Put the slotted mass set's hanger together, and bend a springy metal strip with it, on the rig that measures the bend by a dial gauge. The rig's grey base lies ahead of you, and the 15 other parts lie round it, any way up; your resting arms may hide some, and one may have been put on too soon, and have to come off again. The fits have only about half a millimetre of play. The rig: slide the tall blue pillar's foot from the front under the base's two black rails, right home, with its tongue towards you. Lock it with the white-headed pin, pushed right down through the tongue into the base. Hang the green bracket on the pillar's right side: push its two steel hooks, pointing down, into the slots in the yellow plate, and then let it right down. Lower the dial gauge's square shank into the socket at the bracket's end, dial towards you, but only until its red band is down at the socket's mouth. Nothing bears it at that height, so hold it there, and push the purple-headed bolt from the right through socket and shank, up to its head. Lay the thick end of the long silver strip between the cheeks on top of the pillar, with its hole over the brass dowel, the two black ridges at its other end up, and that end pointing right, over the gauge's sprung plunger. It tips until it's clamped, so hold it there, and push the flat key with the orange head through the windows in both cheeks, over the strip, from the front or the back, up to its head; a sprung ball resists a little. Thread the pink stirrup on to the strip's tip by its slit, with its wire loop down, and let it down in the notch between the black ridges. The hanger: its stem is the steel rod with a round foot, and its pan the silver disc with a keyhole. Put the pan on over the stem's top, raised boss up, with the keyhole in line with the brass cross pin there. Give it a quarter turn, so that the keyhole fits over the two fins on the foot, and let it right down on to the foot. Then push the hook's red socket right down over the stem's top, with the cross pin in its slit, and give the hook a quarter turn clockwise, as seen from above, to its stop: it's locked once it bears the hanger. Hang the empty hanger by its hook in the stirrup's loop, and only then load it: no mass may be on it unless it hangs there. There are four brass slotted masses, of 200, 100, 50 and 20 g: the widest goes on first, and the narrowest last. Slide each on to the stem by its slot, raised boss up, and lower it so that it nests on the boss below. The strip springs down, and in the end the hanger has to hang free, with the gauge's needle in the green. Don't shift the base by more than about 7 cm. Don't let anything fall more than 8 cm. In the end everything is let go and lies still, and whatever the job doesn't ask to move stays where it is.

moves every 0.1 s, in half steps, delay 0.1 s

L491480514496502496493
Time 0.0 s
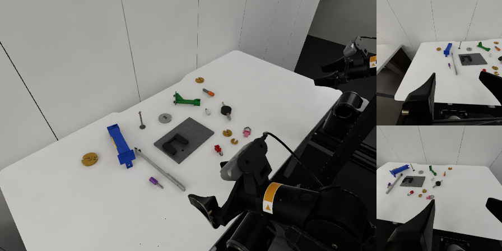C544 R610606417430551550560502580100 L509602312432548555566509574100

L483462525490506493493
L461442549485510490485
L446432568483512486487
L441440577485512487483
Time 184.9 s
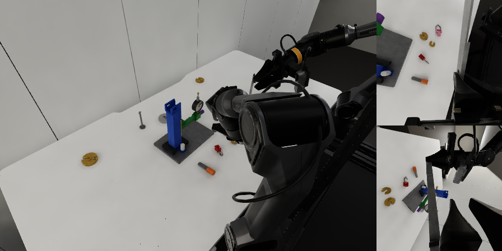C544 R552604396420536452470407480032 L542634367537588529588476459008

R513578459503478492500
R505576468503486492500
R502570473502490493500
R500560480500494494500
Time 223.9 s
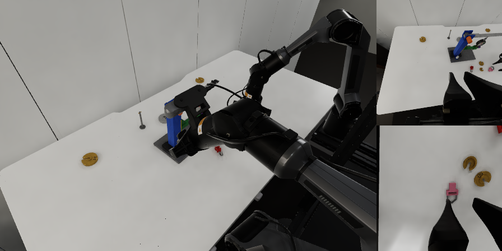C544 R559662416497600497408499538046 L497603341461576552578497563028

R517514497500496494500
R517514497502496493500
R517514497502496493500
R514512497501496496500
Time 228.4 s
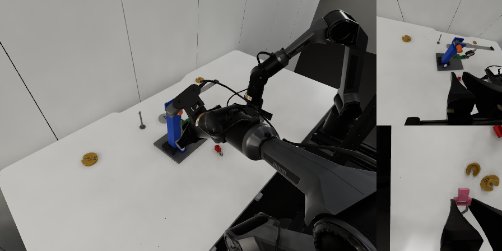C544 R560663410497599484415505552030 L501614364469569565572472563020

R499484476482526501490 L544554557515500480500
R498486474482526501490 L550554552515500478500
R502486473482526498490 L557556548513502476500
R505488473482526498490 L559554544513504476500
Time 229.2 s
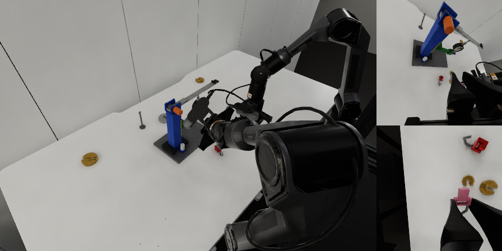C544 R558660403489594468433516572030 L518629380488563577561443556020

R500488475482528501490 L579552513508506470500
R500488477482526501490 L572548508506504472500
R498488477482528501490 L576546501505506470500
R498488474482528501490 L578546497503506469500
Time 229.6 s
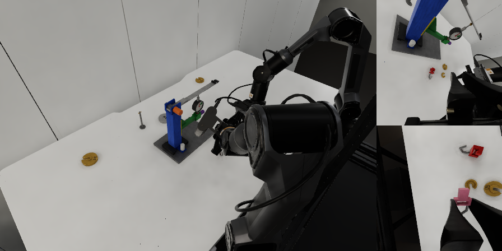C544 R557659399484591461444524579030 L530635383499559581553432551020

R498488477484526501490 L571540493502506470500
R499488479484526501490 L567538489501506472500
R498490480484524501490 L564536486500508475500
R499490482484522501490 L560534484499508476500
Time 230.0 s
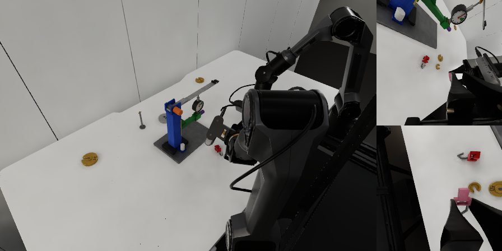C544 R556658396478587456456531584030 L540640382510556582540422548020

R500492486489518503490 L548528484499506482500
R499490484489518503490 L537526492497506489500
R500490483489518503490 L527526499496504493500
R499490482487518501490 L521526502496504496500
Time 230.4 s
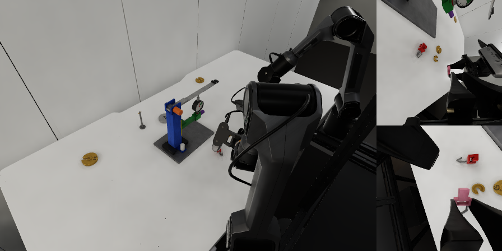C544 R556657393472584453465537586030 L546643382516555582535419547020

R500492483490514501490 L520520506497502494500
R502492487493510501490 L514516506
R503494492496506501490 L511514506
R504494493 L510514507
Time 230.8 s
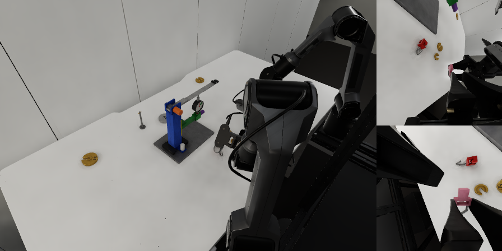C544 R555657392469582452472541587030 L548645383518555582533419547020

R506496494 L510516510
R506496494 L508514506
R506496494 L508512500
R504498496 L507508496
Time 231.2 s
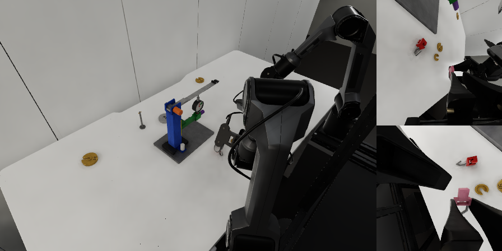C544 R555656392468581451472541587030 L548647385518555582533418547020

R503498497 L507508496
L507508496
L507508496
L506506497
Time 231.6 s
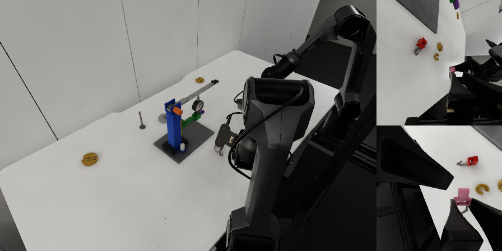C544 R556656391468581451472541587030 L548647385518555581533419548020

L503504497
hold
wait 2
L503508511500502503500
L504514521
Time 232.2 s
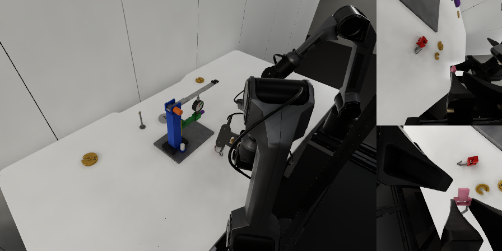C544 R556656391468581451472541587030 L549648385518556581533419548020

L504514527
L502512526
L504508521
L504508518
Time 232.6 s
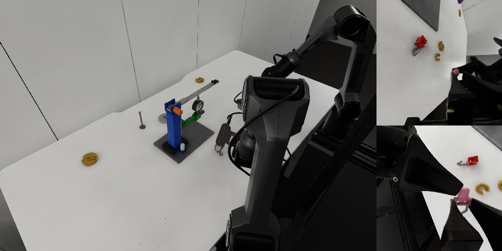C544 R556656391468581451472541587030 L550651389518556581534419548020

L504506516
L504504513
L503504511
L501504510
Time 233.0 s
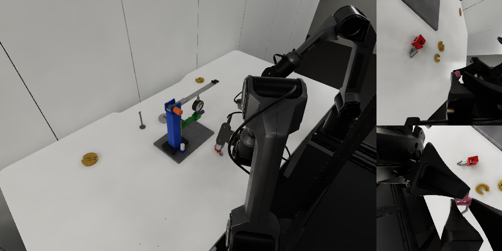C544 R556656391468581451472541587030 L550652391518556581534419548020

L501502507
L501500504
L500498503503502503493
L500498503503502503493
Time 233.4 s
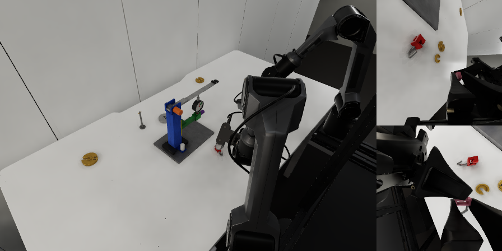C544 R556656391468581451472541587030 L550652392518556581534419548017

L500498503501502501493
hold
hold
hold
